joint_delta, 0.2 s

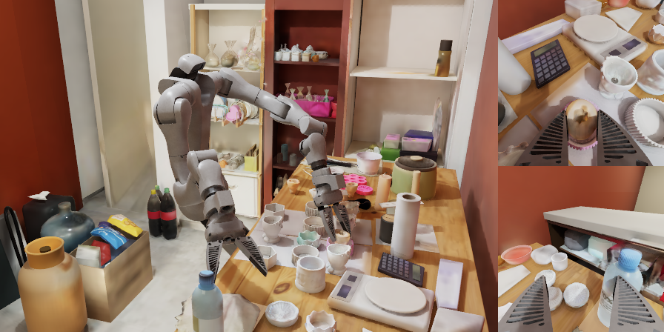R joints -76 -2 48 -133 -5 -76 -3, 177 -737 203, 52 -73 -44, -81 -58 0, 119. L joints 16 5 77 -67 -87 53 25, 365 -205 66, 40 -41 -82, -71 -70 1, 53. Base. Camera 478 -1609 821, -28 90 -34, 95 30 0

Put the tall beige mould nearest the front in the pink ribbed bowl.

L502497504506505496495513 B500500500
